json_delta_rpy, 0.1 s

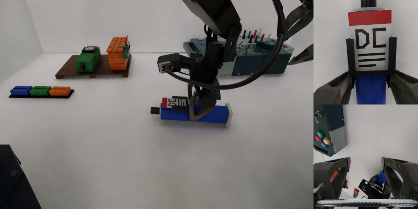R 310 -274 166, 39 31 -86, -88 -16 -46, 58. L 253 -61 31, 0 19 -98, 100 -9 -2, 42. Camera -111 29 324, 80 1 -60, 0 -100 -1

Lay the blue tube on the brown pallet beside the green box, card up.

{"right": {"position": {"x": 10.6, "y": 3.1, "z": 1.0}, "rotation": {"roll": -1.2, "pitch": 0.4, "yaw": 0.6}}, "left": {"position": {"x": 2.4, "y": 3.6, "z": 11.3}, "rotation": {"roll": -0.1, "pitch": 0.0, "yaw": -1.3}, "grip": 0.47}}
